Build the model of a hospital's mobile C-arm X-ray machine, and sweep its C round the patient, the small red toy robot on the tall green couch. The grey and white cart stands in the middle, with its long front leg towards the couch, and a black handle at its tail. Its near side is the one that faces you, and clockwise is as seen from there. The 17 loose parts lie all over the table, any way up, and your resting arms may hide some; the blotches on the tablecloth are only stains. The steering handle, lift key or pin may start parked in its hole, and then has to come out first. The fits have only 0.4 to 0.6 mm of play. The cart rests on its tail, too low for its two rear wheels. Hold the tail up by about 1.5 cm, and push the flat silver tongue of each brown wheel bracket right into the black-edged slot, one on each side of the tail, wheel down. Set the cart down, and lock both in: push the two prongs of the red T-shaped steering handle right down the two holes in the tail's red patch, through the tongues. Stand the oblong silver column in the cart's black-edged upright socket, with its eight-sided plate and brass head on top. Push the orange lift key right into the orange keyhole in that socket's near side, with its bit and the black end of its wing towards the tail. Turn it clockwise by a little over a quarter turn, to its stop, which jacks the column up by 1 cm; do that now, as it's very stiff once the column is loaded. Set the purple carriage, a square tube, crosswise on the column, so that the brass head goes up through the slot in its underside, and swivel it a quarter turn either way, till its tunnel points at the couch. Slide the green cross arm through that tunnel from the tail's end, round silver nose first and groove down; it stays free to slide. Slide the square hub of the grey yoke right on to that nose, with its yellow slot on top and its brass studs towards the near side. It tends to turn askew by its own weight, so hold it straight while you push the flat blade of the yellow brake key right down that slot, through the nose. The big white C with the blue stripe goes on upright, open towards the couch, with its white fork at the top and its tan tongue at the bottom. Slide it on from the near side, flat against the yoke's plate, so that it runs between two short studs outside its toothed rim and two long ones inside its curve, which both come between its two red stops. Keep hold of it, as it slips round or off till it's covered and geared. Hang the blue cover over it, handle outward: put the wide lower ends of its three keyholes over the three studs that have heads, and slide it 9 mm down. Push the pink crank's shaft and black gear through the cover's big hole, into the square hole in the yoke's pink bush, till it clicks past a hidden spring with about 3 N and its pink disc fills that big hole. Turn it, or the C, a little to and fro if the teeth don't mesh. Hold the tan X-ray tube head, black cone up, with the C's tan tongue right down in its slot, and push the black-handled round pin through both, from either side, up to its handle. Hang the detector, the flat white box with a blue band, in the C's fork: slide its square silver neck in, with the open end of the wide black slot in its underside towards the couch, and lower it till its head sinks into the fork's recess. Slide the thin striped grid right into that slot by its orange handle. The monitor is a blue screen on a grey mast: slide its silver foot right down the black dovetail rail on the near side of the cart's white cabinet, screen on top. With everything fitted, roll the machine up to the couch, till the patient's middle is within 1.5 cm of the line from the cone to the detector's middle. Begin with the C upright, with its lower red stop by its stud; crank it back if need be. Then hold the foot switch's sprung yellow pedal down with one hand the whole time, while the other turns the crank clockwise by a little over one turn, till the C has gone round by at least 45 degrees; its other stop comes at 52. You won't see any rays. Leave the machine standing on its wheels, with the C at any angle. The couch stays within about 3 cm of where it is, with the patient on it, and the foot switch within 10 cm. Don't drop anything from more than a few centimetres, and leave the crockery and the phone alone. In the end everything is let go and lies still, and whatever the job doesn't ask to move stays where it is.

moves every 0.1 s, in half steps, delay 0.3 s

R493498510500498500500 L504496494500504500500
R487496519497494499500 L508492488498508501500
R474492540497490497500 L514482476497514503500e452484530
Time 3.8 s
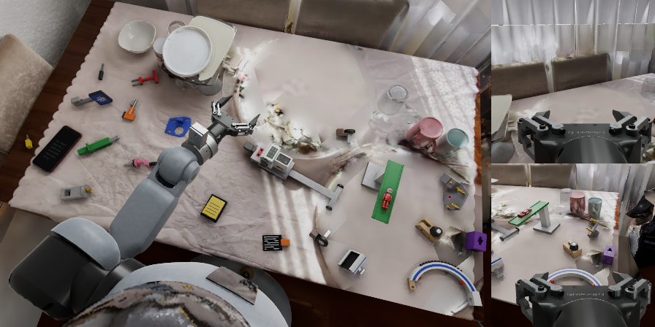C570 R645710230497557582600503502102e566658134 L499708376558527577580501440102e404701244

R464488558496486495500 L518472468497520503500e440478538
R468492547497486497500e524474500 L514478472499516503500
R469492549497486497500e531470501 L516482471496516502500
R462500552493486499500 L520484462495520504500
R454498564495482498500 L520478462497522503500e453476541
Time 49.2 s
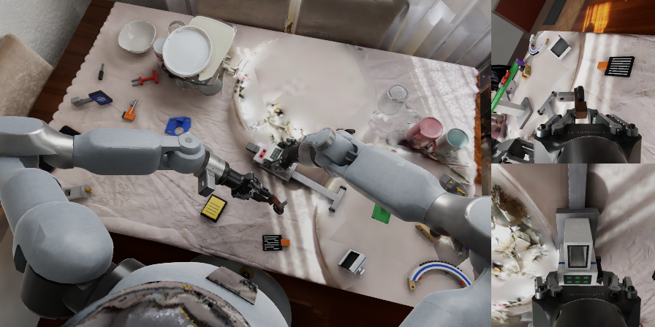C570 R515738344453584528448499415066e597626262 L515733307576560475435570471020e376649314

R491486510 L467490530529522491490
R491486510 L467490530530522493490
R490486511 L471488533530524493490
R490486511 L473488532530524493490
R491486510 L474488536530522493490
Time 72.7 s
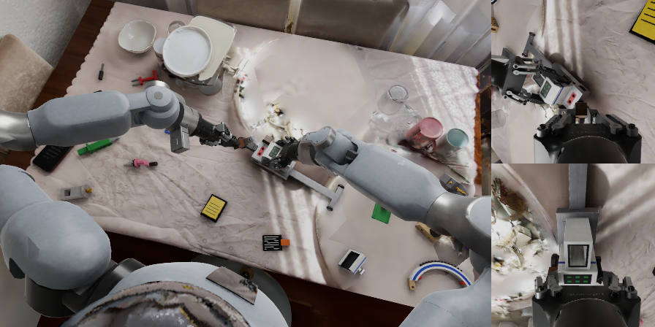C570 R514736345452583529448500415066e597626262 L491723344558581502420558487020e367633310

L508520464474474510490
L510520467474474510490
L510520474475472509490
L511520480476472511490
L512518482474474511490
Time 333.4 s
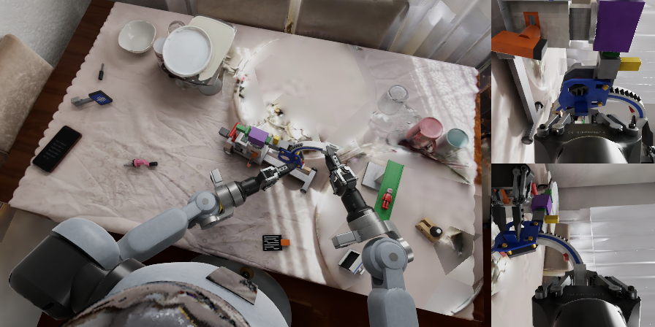C570 R550696334465504594503400505020e574689173 L535727333589505545503400506024e395698249

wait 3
L495498498
L491498495
L480498489
L470496483
L450492481498496501500
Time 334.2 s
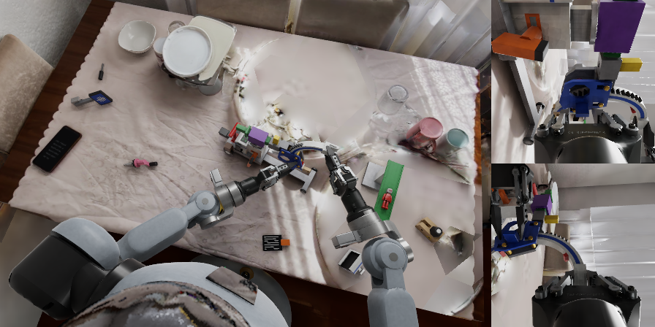C570 R550696334465504594503400505020e574689173 L534727333589505545503400506037e394697248

L436486478496494502500
L459488486
L458484495496492500500
L440480498492486501500
L434482494489486505500
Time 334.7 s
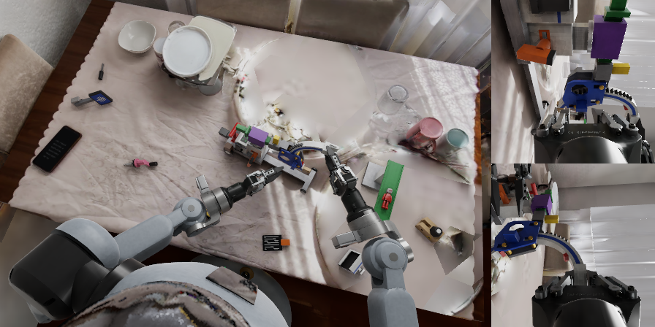C570 R550696334465504594503400505020e574689173 L523727328588507547504400508037e385691242

L436478500488484503500
L432478504488482503500
L429484503486480504500e480458441
L460486503492488501500e493476459
L460488503492488501500
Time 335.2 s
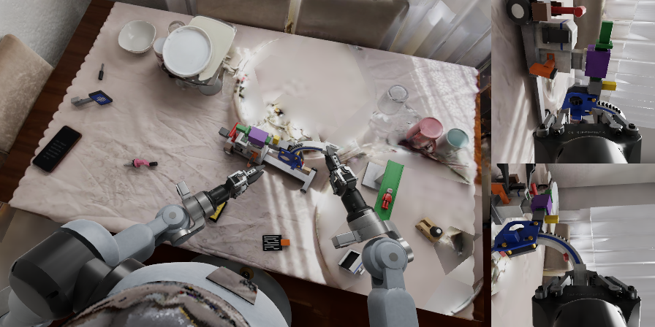C570 R550696334465504594503400505020e574689173 L508723329581514557505402517037e378683234

L437494506488482503500
L427494504486480504500
L459492501493488503500
L458494504493488503500
L441498505488482503500
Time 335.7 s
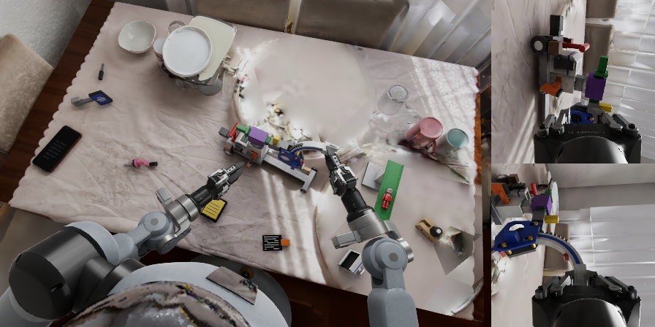C570 R550696334465504594503400505020e574689173 L491722330570524568505405530037e374674222

L425500505486480504500
L459496501492488501500
L458498504493488503500e504480470
L441502505488484503500
L426502507486480504500
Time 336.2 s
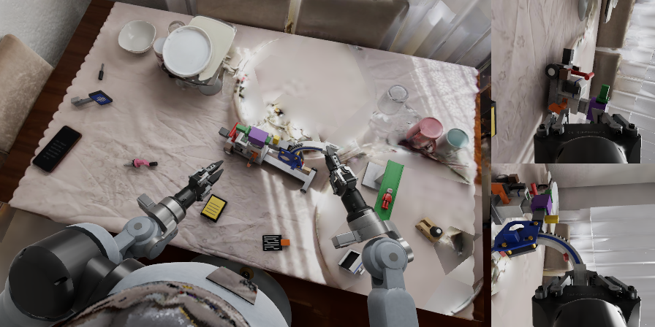C570 R550696334465504594503400505020e574689173 L479722332560532573503407538037e372667215

L458498504493488503500
L458500504493488503495
L441506505486482504495
L427506504485480505500
L460498503493488503500e487476499
